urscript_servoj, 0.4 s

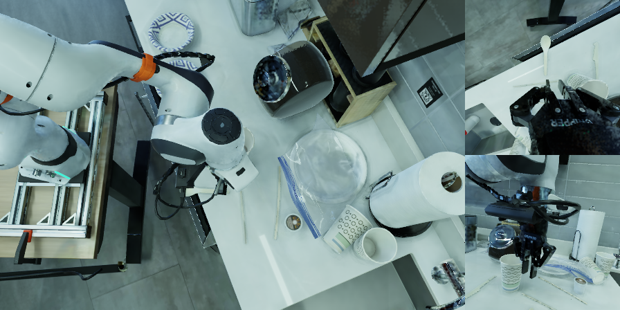R joints -4 -1 -7 -132 -2 131 -7, 500 -97 127, -2 -2 -100, 5 100 -2, 28. Camera 533 -333 1071, -1 30 -95, 100 2 0
servoj([-0.0684, -0.0088, -0.1155, -2.2979, -0.0300, 2.2933, -0.1170])
rq_move(174)

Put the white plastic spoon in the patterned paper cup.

servoj([-0.0972, 0.1101, -0.1308, -2.3665, 0.0242, 2.4974, -0.2246])
rq_move(173)
